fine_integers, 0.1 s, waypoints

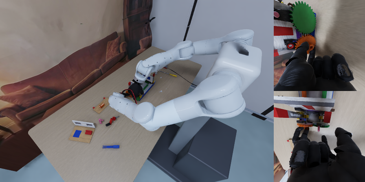R 427 100 105, -36 -32 -88, -53 -70 47, 43, tips 1 -123 193, 2 -174 196, -6 -136 119, 4 -135 105, 26 -135 103. L 529 107 41, -17 -97 -16, 66 1 -75, 17, tips 20 138 188, 21 167 185, -2 143 106, 14 142 90, 40 133 86. Camera 75 610 843, 39 -54 -75, -81 -59 0
42674,10008,10547,25383,-8824,-3317,4338,74,-12348,19269,213,-17421,19600,-572,-13590,11890,411,-13452,10497,2558,-13538,10294,52878,10655,4138,9259,19609,-17740,1732,2031,13839,18833,2068,16724,18523,-153,14256,10579,1412,14226,8990,3951,13325,8604

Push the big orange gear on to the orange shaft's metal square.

42674,10009,10549,25351,-8843,-3307,4513,167,-12430,19226,265,-17322,19551,-572,-13591,11889,409,-13454,10495,2557,-13539,10294,52900,10096,4140,9288,19614,-17764,0,2000,13870,18834,2059,16749,18540,-153,14257,10579,1412,14227,8990,3942,13330,8593
